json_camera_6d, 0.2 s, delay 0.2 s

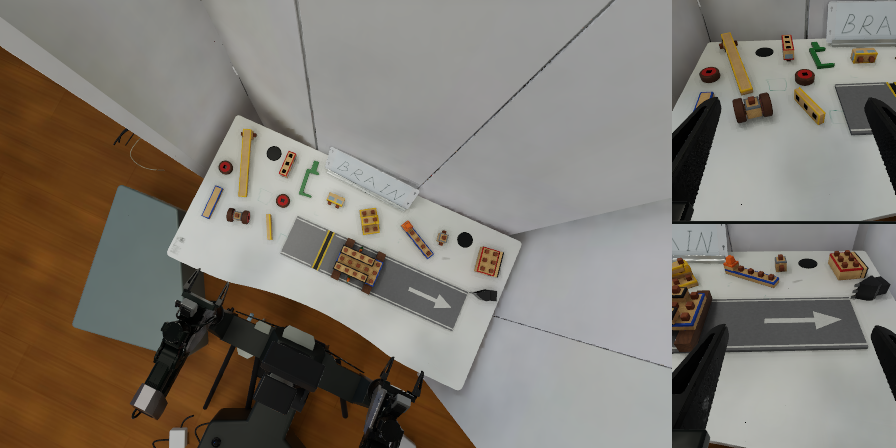R 218 446 1175, 43 -87 24, 90 44 -4, 98. L -388 174 1187, 44 -88 19, 90 44 -2, 98. Camera 1430, 0 -11 -99
{"right": {"position": [0.218, 0.446, 1.175], "rotation": [0.074, -0.231, -0.970, 0.900, 0.435, -0.035], "gripper": 0.098}, "left": {"position": [-0.388, 0.174, 1.187], "rotation": [0.068, -0.176, -0.982, 0.898, 0.440, -0.017], "gripper": 0.098}}

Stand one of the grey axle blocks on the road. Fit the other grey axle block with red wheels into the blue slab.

{"right": {"position": [0.236, 0.408, 1.180], "rotation": [0.137, -0.370, -0.919, 0.896, 0.442, -0.044], "gripper": 0.098}, "left": {"position": [-0.369, 0.135, 1.190], "rotation": [0.137, -0.308, -0.941, 0.895, 0.447, -0.016], "gripper": 0.098}}
